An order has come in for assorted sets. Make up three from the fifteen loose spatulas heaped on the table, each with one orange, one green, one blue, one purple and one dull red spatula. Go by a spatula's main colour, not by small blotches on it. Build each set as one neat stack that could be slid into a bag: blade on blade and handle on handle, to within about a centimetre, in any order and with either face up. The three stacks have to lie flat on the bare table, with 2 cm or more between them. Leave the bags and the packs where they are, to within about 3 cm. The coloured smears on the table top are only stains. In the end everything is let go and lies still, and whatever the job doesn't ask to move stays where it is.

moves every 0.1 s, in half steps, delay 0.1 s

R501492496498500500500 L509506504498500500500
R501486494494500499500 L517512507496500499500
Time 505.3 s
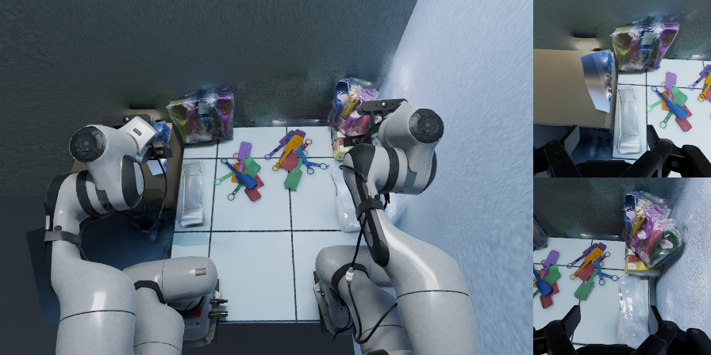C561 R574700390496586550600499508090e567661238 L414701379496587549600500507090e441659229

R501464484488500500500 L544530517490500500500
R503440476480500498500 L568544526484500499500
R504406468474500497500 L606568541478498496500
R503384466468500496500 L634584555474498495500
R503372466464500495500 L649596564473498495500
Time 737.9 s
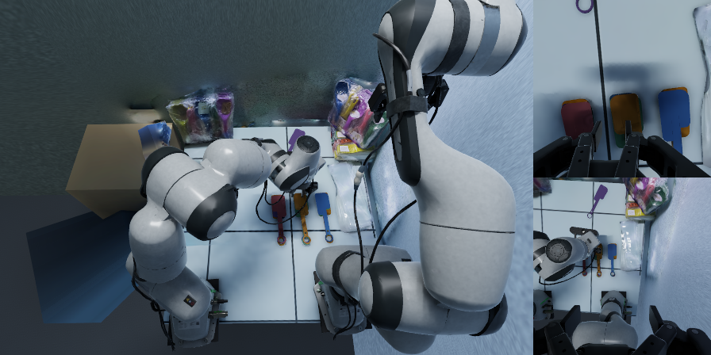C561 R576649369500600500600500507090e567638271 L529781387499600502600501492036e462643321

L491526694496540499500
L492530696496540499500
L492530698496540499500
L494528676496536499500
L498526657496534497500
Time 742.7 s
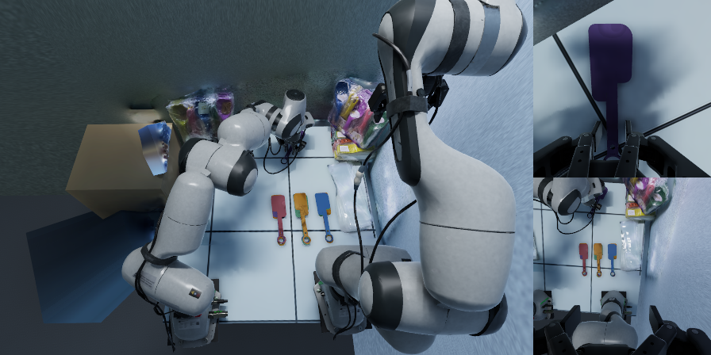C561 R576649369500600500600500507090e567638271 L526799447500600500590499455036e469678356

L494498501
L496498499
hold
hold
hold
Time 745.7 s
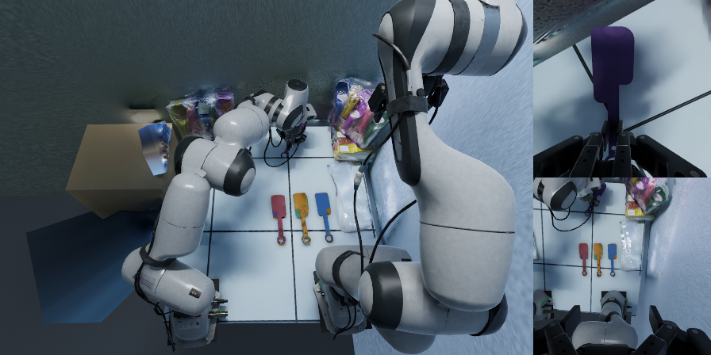C561 R576649369500600500600500507090e567638271 L525787448499600500590501456015e467673354

L499494494
L501498494
L501502494
L501502494
hold
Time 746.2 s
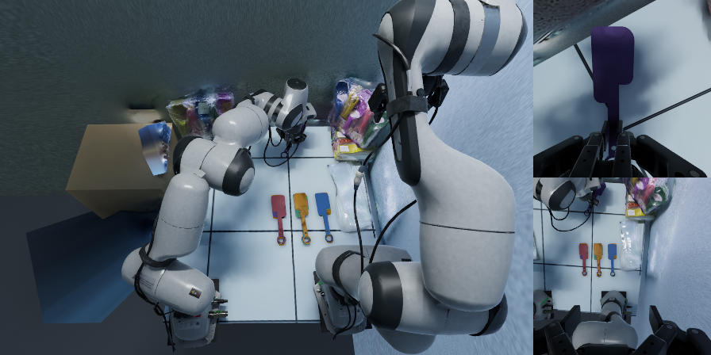C561 R576649369500600500600500507090e567638271 L525786447499600500590500456015e467672353

hold
hold
hold
hold
hold
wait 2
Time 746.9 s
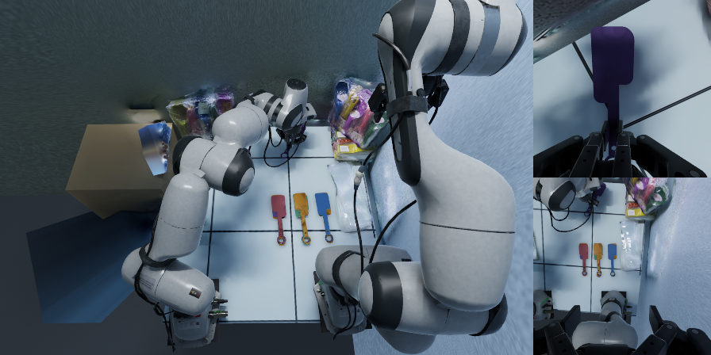C561 R576649369500600500600500507090e567638271 L525786446500600499590500456015e467672353

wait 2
L505498493502498500490
L510494482502496500490
L520490451502490500490
L532488421502482500490
L548486377502474502490
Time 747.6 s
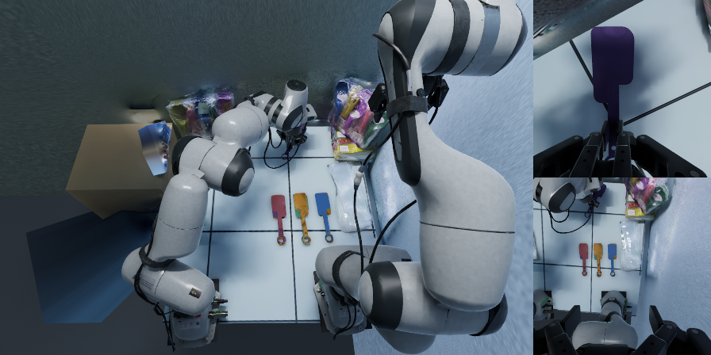C561 R576649369500600500600500507090e567638271 L526786444501600499590499457015e467670351

L559486342502470502490
L563488321502468502490
L561488314502466502490
L556490315502466502490
L556492319502466502490
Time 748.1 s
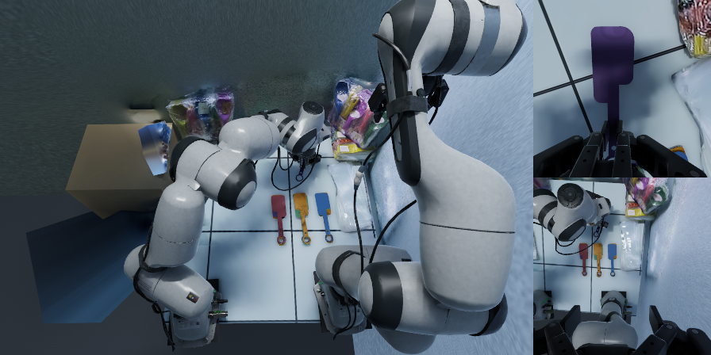C561 R576649369500600500600500507090e567638271 L539785416501600499596499472015e470659339

L555492323502466502490
L558492326502466500490
L560494328504466501490
L562496329504466501490
L554504349504468501490
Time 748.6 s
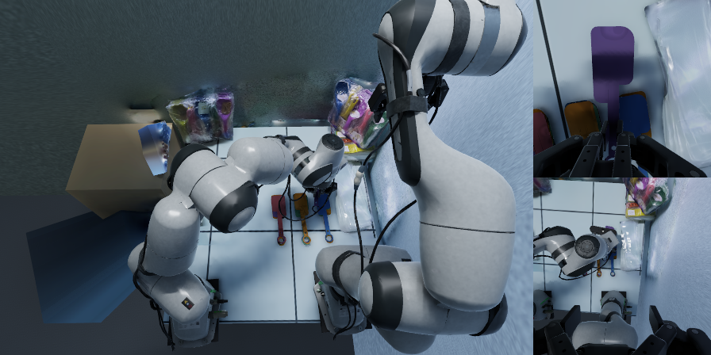C561 R576649369500600500600500507090e567638271 L551785382500600499600500491015e472650326

L547512373504470501490
L535522413502476500490
L525530446502482498490
L517534477502488498490
L514538492502490498490
